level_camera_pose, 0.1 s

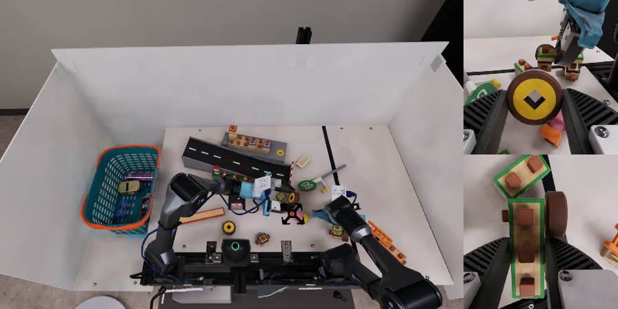R 367 936 337, 31 93 22, 94 -26 -23, 31. L 204 910 409, 98 18 -13, -13 1 -99, 51. Camera 1006, -2 83 56, 100 2 0
R592734334531593522594474477031 L551728352598518487487501401051

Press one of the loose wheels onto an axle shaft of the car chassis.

R592735334531593520594473478000 L551728352598518488487501401011
